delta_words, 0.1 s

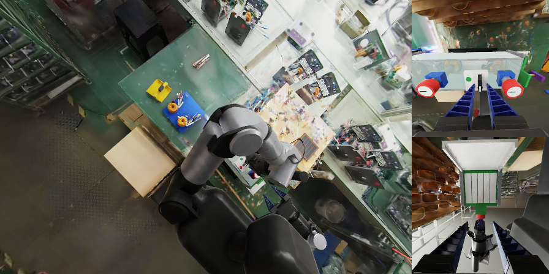R 451 797 -197, -61 24 76, -78 0 -63, 60. L 338 785 -56, 1 100 0, 64 -1 -77, 29. Camera 1058, 15 98 10, 99 -16 0

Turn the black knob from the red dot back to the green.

R right 0 open 1 L left 2 down 6 tipaway 0 open 1
